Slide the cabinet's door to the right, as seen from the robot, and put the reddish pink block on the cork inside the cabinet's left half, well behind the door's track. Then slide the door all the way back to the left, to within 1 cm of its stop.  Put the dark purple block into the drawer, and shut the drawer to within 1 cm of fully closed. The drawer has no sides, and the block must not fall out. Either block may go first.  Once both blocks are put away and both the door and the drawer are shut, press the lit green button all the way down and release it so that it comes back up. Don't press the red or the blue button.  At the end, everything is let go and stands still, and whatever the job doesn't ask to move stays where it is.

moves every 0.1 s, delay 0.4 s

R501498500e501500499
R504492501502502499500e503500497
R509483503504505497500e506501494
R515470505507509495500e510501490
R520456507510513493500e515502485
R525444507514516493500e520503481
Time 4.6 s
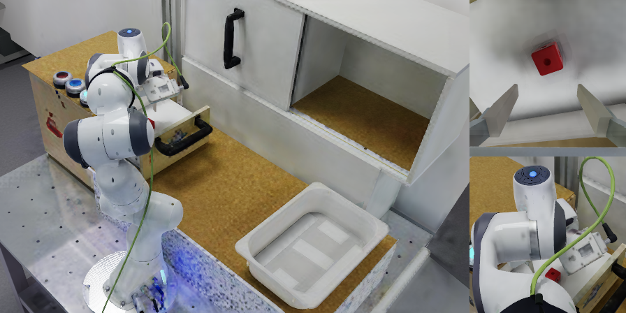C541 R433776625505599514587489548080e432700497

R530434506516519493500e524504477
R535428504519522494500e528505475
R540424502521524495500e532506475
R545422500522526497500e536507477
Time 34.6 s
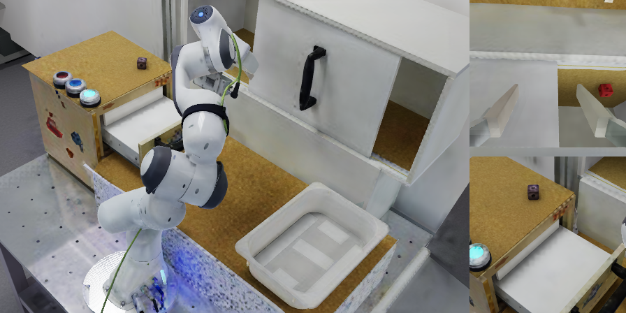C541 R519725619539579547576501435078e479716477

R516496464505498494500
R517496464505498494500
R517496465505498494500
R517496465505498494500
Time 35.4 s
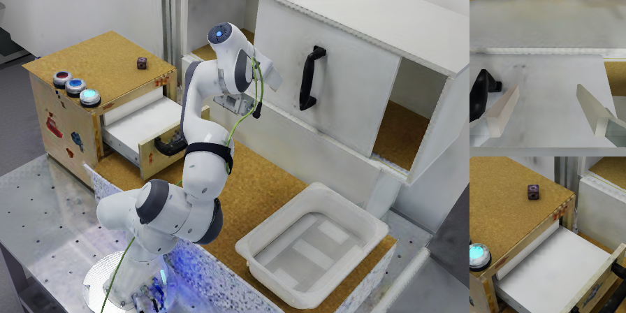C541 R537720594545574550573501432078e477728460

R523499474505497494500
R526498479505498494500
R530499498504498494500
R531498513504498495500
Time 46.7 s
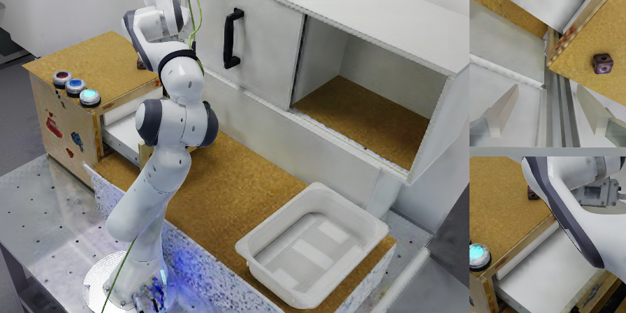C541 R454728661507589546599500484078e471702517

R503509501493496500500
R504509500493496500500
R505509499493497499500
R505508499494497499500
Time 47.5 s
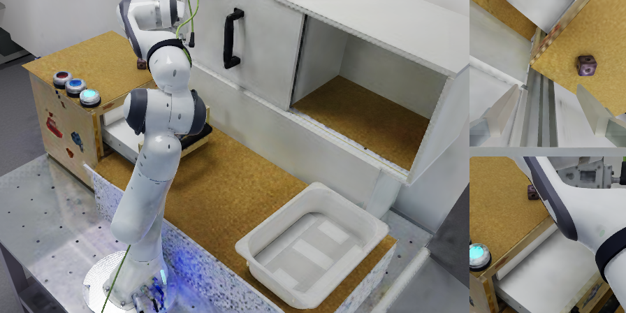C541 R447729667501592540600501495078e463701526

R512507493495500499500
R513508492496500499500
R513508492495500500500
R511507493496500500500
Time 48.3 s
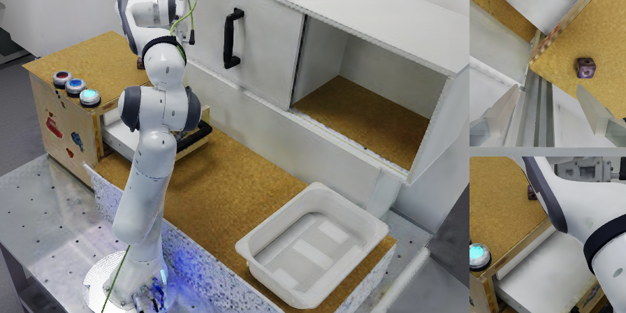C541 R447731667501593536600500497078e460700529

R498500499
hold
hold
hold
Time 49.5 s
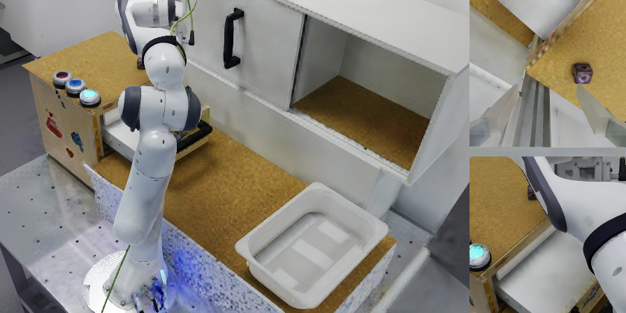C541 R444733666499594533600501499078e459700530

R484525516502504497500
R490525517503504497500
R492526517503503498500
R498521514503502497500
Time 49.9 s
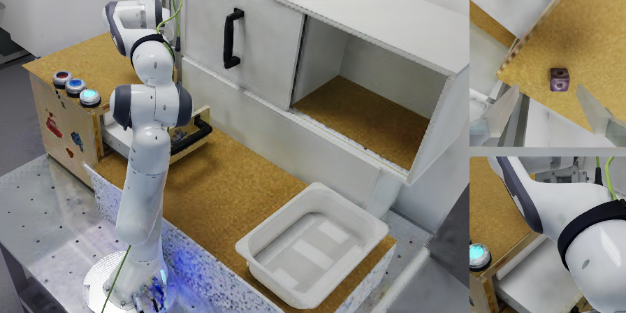C541 R431741669497594533600503501078e453700532

R503520513502501496500
R506518512502501497500
R509518513502501497500
R512518513503502497500
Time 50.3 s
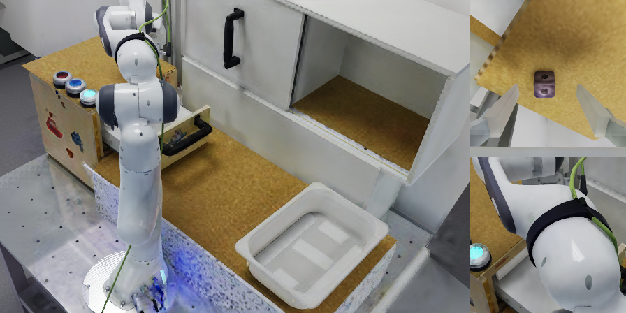C541 R425747672497594533600503499078e444700533

R512518512502502497500
R511518511502502497500
R510517511502501497500
R510517512502501497500
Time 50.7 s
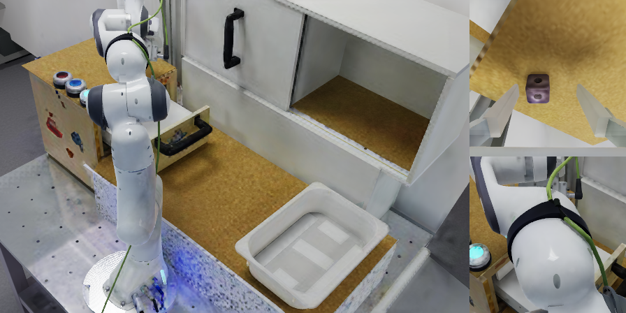C541 R423750673497594533600503499078e438700534

R509515511502501498500
R510512510502501497500
R510510509502502497500
R510508508502501498500
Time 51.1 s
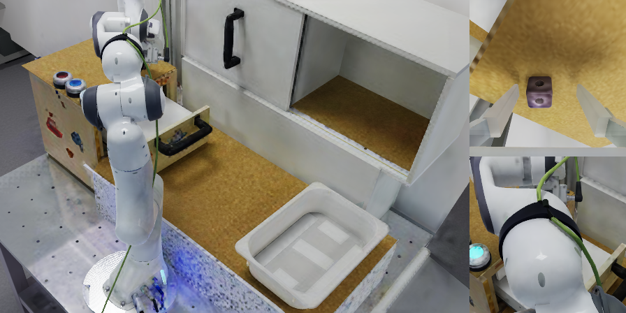C541 R424753674498594533600502499078e435700534

R509508508502501498500
R510508508502501498460
R509507506502501498460
R506506504501501499460
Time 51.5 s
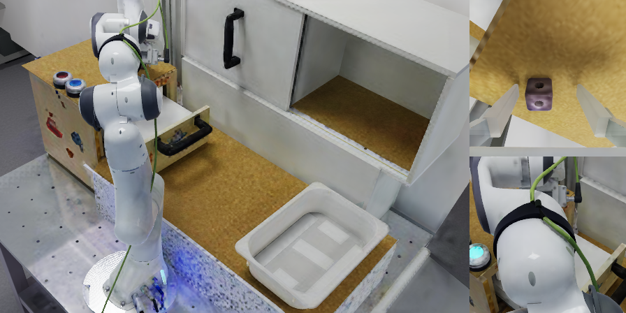C541 R424755675499594533600502499078e433701535

R502503502501501499460
R499500500500500500466
R499500499500500500467
R499500499500500500467
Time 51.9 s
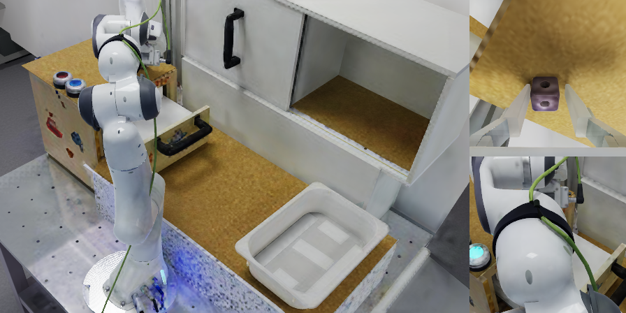C541 R426756677500594534600501498040e432701535

hold
hold
hold
hold
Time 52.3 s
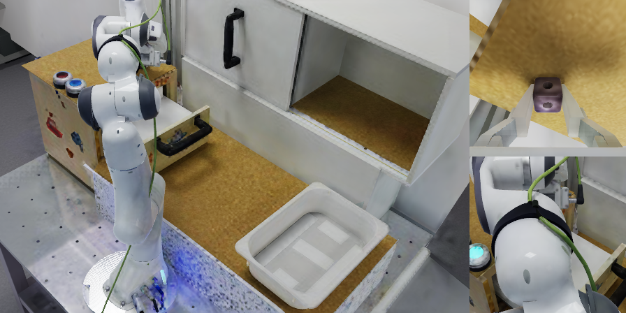C541 R426756677501594535600500498034e432701535

R499498499
R499496499
R499483499
R500470498
R505461487500495500490
R511458475499490500490
R515468461498485502490
R516481451497481508490
R518491446497478511490
R520495444498477510490
R520497444499477507490
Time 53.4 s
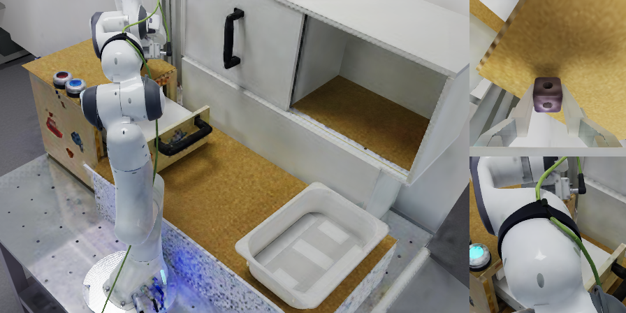C541 R428748676507593536600492502034e439700533

R519499444500477504490
R519500445500477503490
R520501445500477502490
R522503445500478501490
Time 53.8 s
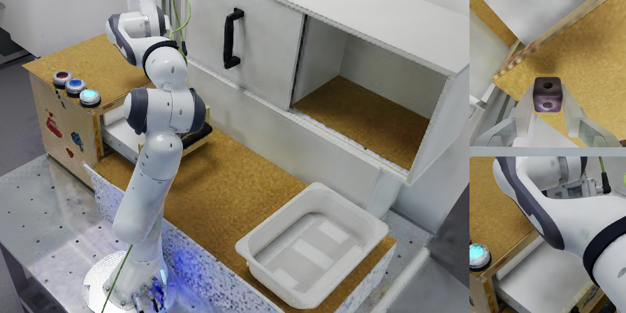C541 R434745663495594534598497521034e466702526

R523504445500478501490
R523511447501479501490
R522518449501480501490
R518530457501484501490
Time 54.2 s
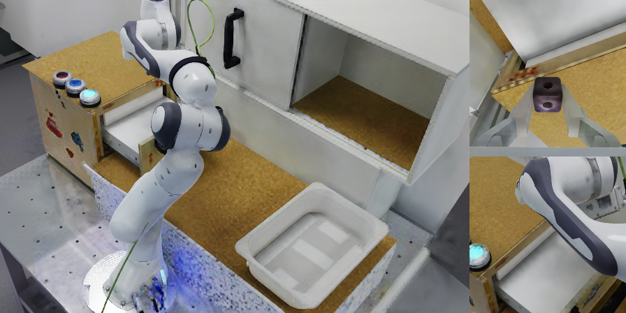C541 R438746649486594531591500542034e483707517

R515538464501487501490
R510544474501492501490
R506547483501495501490
R503547490502497501490
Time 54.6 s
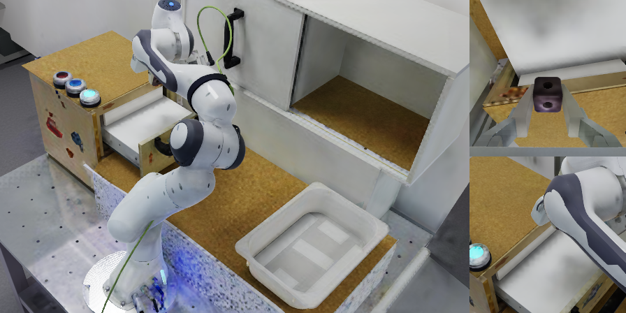C541 R444749636480594527581500559034e494715509

R503544494502498501490
R503537495
R504529495
R505521496
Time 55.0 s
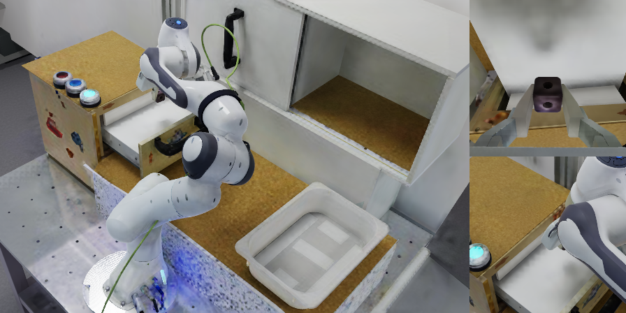C541 R446762630477594524576501565034e500721503

R505516496
R505513496
R505510496
R505509497
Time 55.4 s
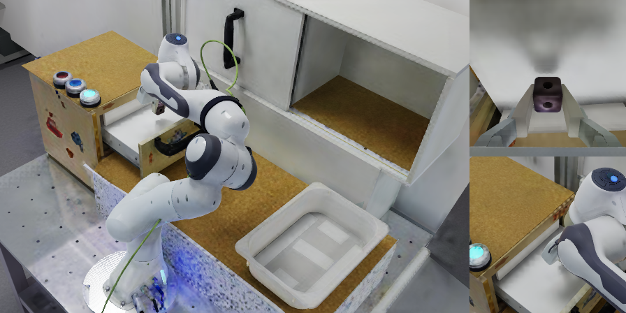C541 R445774629477594524575501566034e502723502

R506506497
R506506497
R506506497
R505506497
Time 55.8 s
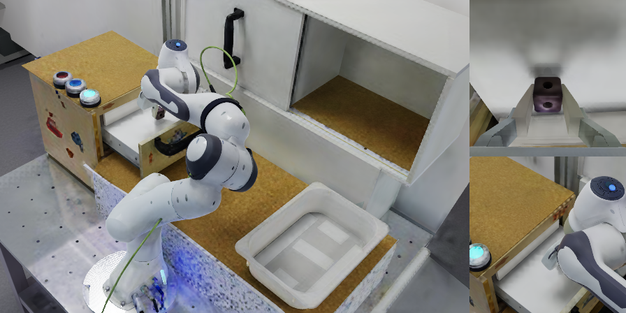C541 R445779629477594524575501567034e502723502

R505504497
R505502497
R505500497
R506499497
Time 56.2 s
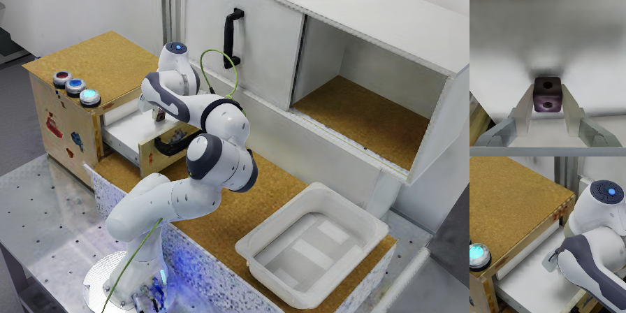C541 R445781629477594524575501567034e503724502

R505498497
R503498497
R501499497
hold
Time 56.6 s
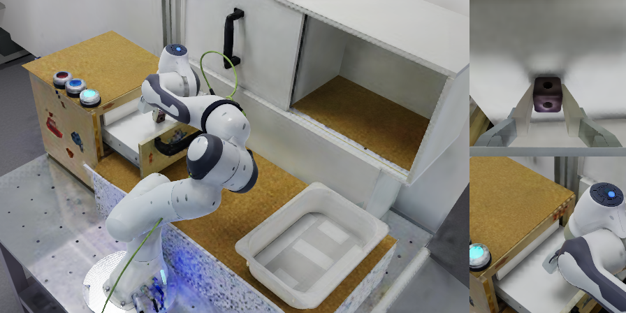C541 R446782629477594524574501567034e503724502

hold
hold
hold
hold
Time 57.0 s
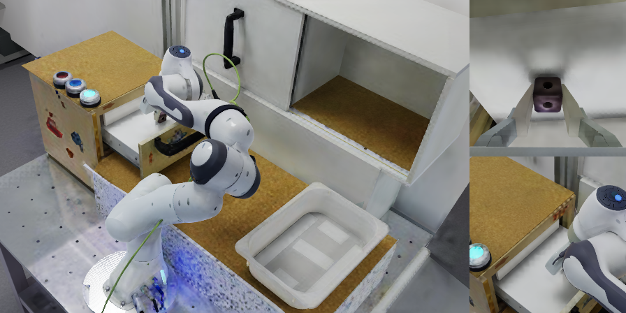C541 R447782628476593526574501567034e505727500

R500500501499500498527
R500500501499500498526
R500496501499500498522
R500492501499500498505
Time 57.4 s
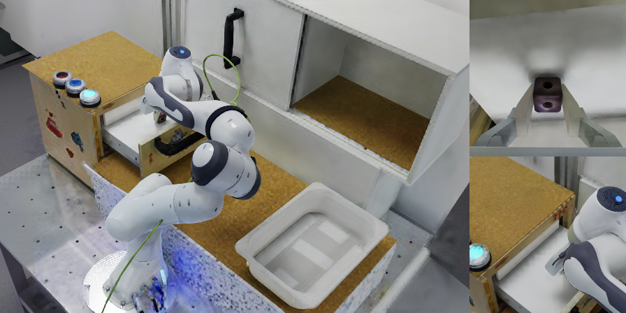C541 R446782628475593526575501567034e505727500

R500476502
R501461503
R504445500
R504436496
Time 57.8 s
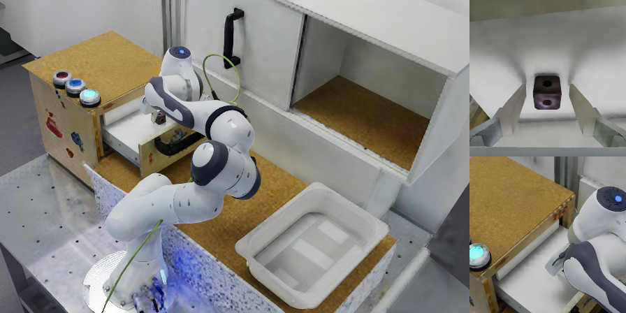C541 R447782628476593526575501567058e505727500

R510444487497499501460
R516456479496499500460
R523474471495498500460
R528486465494497500473
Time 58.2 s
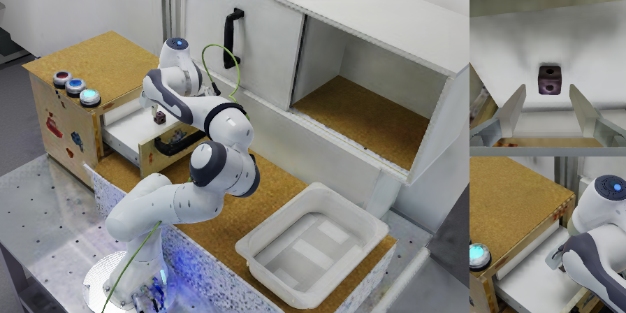C541 R448773628479594527575498566059e504726499

R530494462495497501488
R530496460495496501500
R529497459496496501500
R527499459496496501500
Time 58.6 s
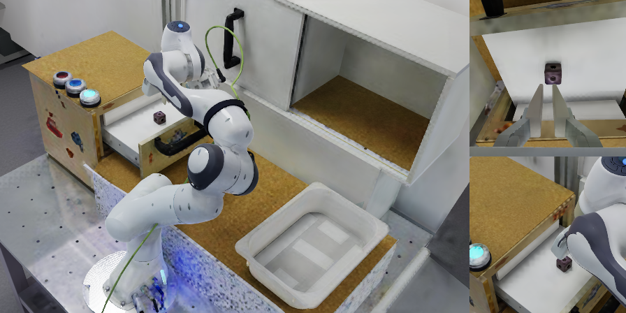C541 R454761623484596524576497564006e503726497

R525500459496496501500
R525502459496496500500
R525502460497495500500
R525503460497495499500
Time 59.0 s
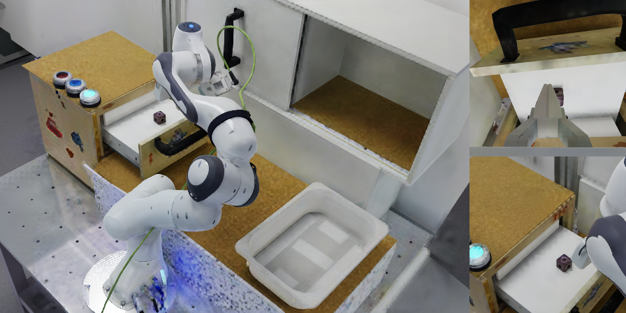C541 R466760612488598518577498564000e503729490

R526503461497495499500
R527503462497496498500
R527508464498496498500
R527514466498496497500
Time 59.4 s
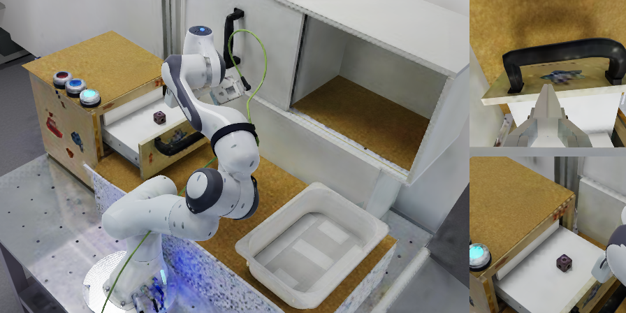C541 R476760601490599513577500564000e503733482

R520526473499495498500
R512537479500495499500
R502546488501495500500
R496552495502495501500
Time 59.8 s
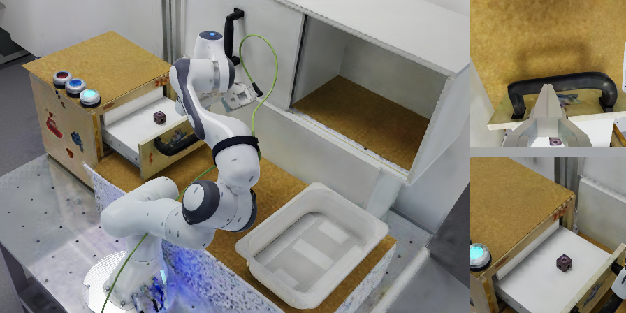C541 R486761589492599507577501563000e501737475

R485544507503495502500
R478536515504495503500
R473521520504496502500
R470510523503497502500
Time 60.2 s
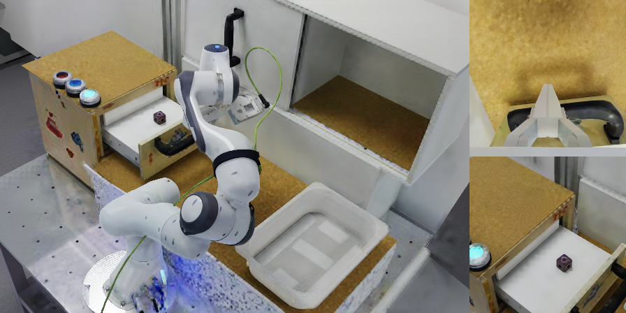C541 R492770583496600504577501563000e501742469

R469503526502498501500
R469501528
R467501531
R465502534
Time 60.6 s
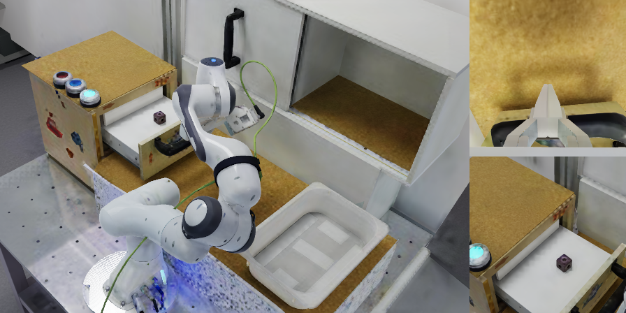C541 R488781585495600505576501565000e502745469

R460501538
R456500542
R454499543
R454498544499499503500
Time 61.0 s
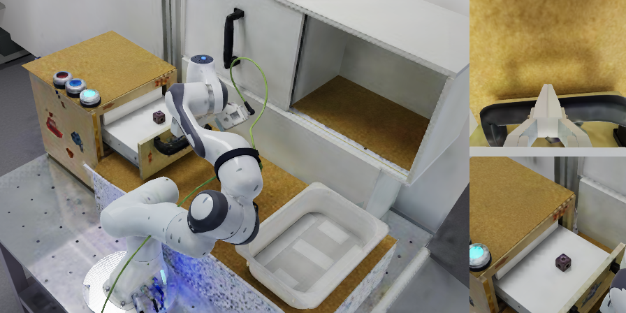C541 R480781591495600507575499566000e505743474

R454497543499499503500
R454497542499499503500
R454496541498499503500
R454496541498500503500
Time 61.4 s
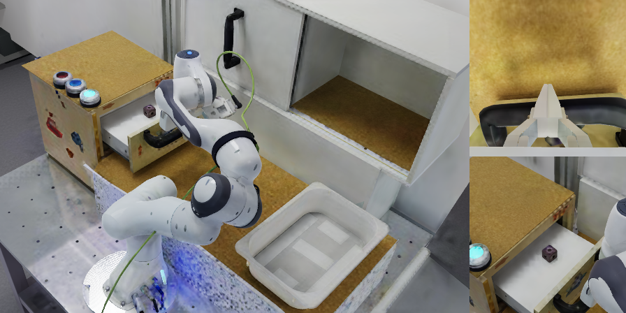C541 R470782601496600508575498566000e506737484

R456496539498500503500
R465496532498500503500
R469496528499500503500
R473496524499501503500
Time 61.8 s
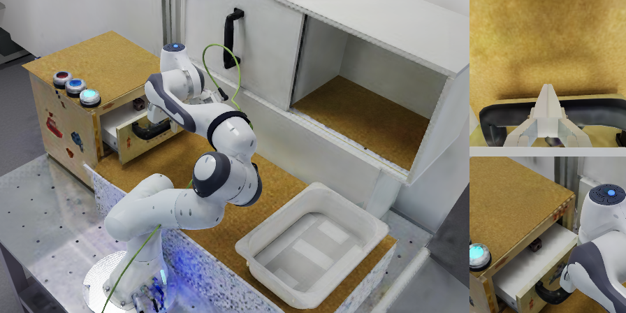C541 R459782611496600508574497567000e506730496

R476496522499501504500
R478496521499501504500
R479496519499500504500
R481496518499500503500
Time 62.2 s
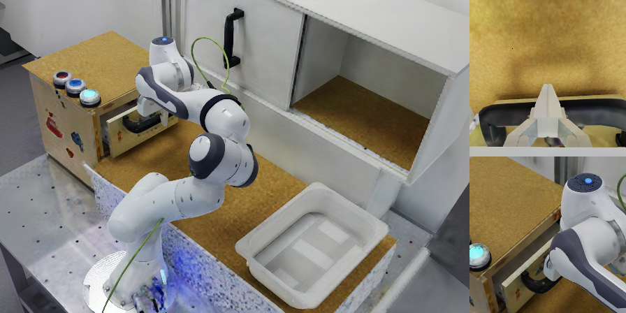C541 R451782619497600507574497567000e503724506

R482496517499500503500
R483496516499501503500
R483496516500501503500
R483496515500501503500
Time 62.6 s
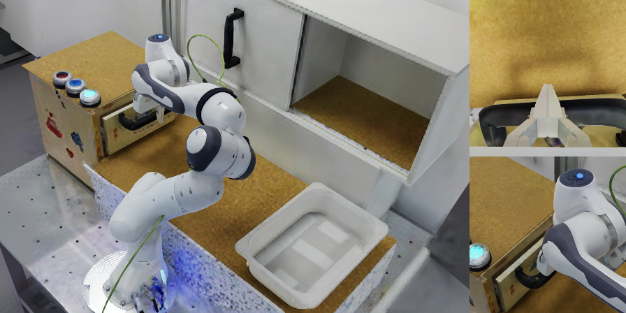C541 R447782623496600507574498567000e501721511

R485496513500501503500
R487496511499501503500
R489496510499501503500
R490496509499500503500
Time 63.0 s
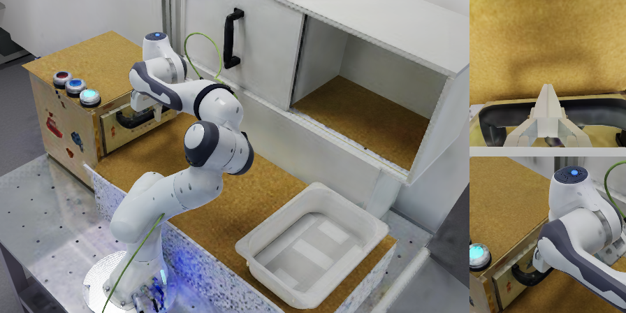C541 R445782625496600507574498567000e500720513

R490496509500500503500
R491496508500500503500
R491497508
R494497506
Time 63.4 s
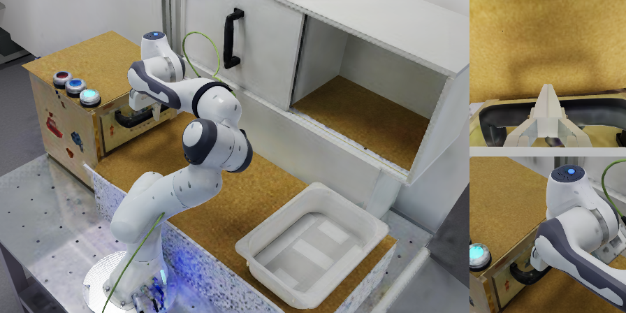C541 R444782626496600507574498567000e499719515

R496498505
R496498505
R496498504
R496498504
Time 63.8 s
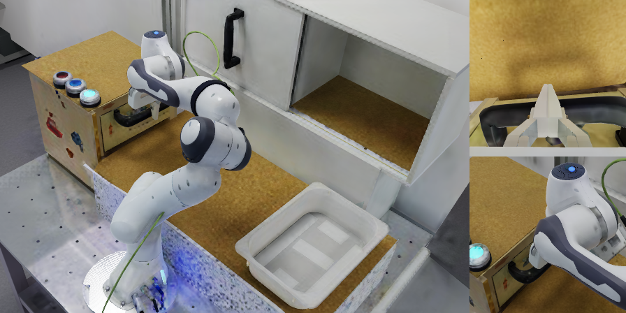C541 R442782627495600506575500566000e498718515

R495498504
R495498504
R495498504
R495498504
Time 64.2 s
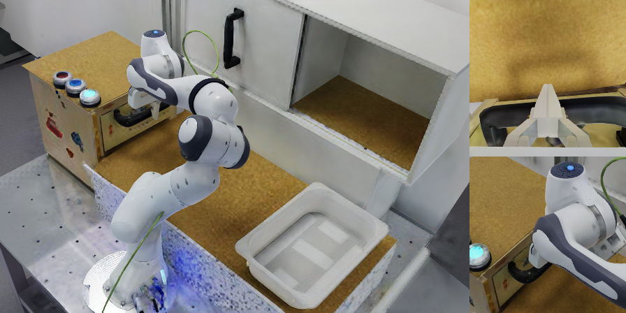C541 R442782627495600505575500566000e497717515

R495498504
R495498504
R497497502
R498496501
R505491491
R512486482
R508469476
R503456470
R495447468
R489443469
R486443472
R485444474
R483451478497502499500
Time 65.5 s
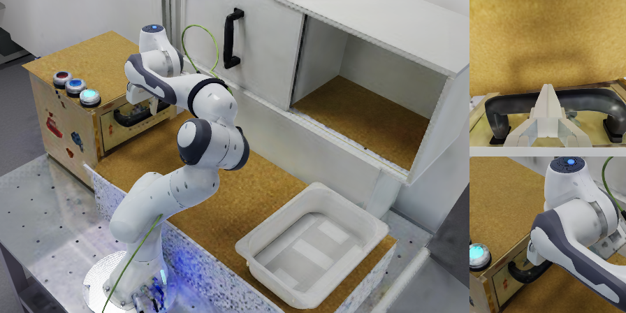C541 R441773625494600508575499566000e496716513

R481458481497502498500
R477468485497503497500
R474474488497503496500
R471482490497503496500
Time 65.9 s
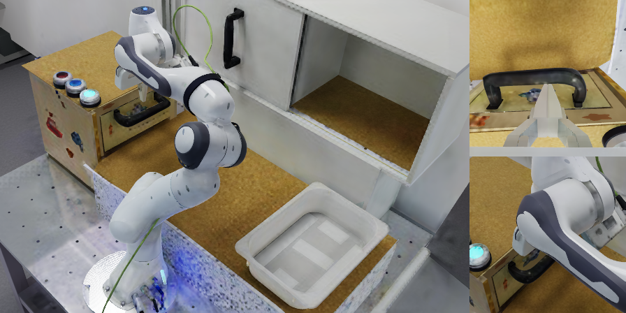C541 R433755619491599509573500568000e494715511

R469487491497503495500
R468494493497503495500
R468498495497503495500
R467502497497504496500
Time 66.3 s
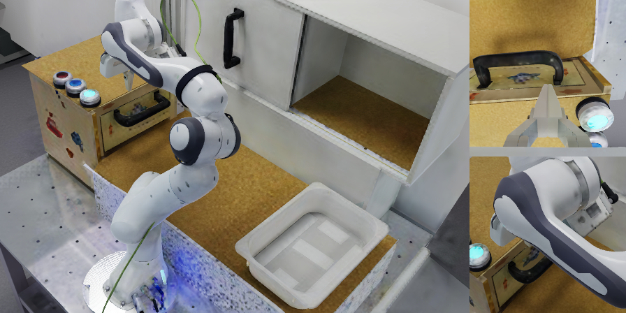C541 R421744617489599509573501569000e490712515

R466503499498504497500
R467504501498504497500
R481503501499504497500
R487507502499504498500
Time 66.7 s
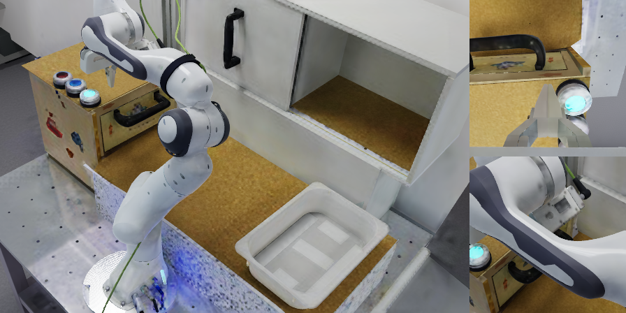C541 R407741616491599508572501569000e482707519

R491510502499503498500
R495511501498503499500
R499514501498503499500
R503516500498503499500
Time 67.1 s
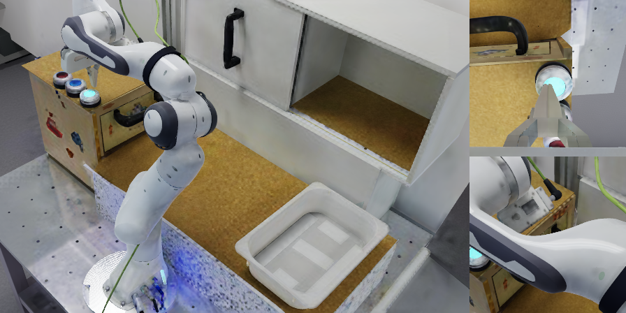C541 R393742616492599508573500569000e474704522

R507516500498503499500
R509517498498503499500
R511518497498503499500
R512517496498503499500
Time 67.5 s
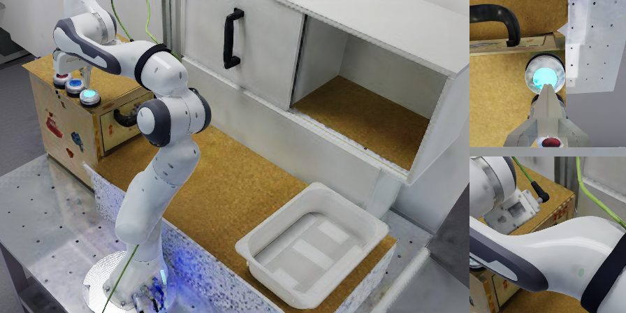C541 R388744617493599508572500569000e470702524

R513517496498503499500
R513517496498503499500
R514517496498503499500
R514514496498503499500
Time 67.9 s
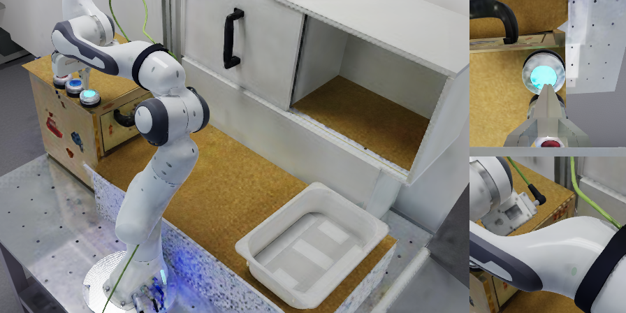C541 R387746618493599508573500569000e469702524

R514512496499503499500
R514509496499503500500
R514509496499503499500
R515509496499503499500
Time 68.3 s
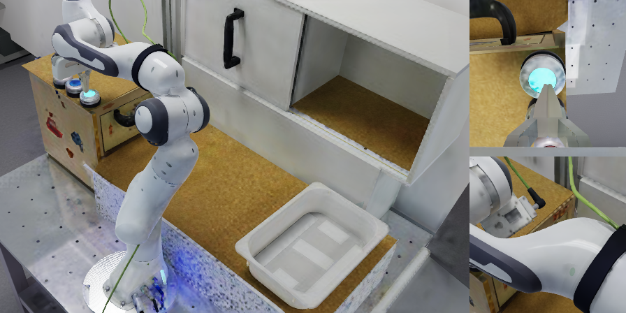C541 R386749618493599508573500569000e469702524

R515509496499503499500
R515508496
R514507496
R513507496
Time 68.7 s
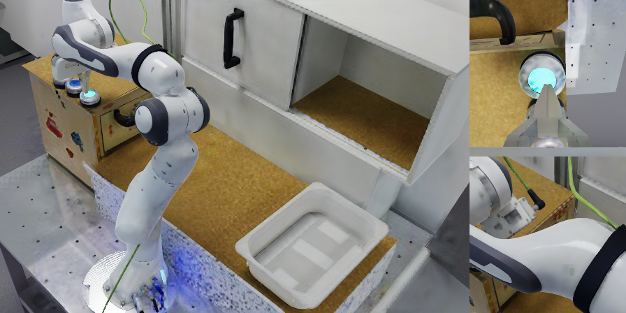C541 R386749618493599508573500568000e469702524

R510507496
R508507496
R506507497
R505507497
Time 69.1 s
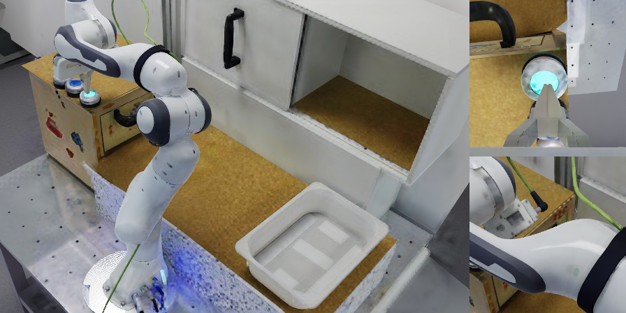C541 R388750618492599507575501566000e470702524

R504507497
R504507498
R504507498
R504507498
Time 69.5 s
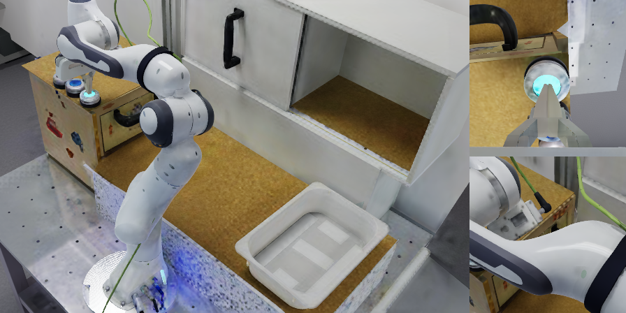C541 R389750617492599508575501566000e472703523

R504507498
R504507498
R504507498
R504507498
R504507498
R504502498
R504498498
R505482497499500498540
R506466496499500498540
R509446496499500498540
R509428497500499500540
R504438499501499501536
R498455500501498501520
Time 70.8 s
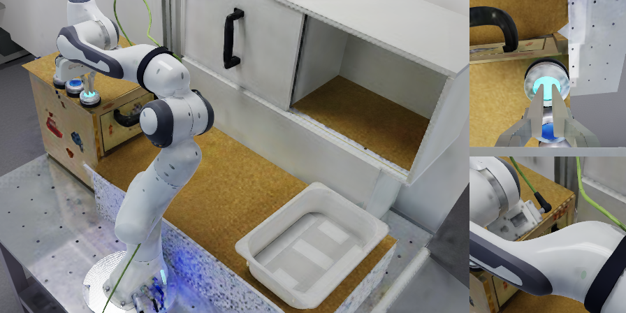C541 R390750616493600507575501566019e472703523

R493474501500497501507
R490485501
R490487501499497500500
R490487501
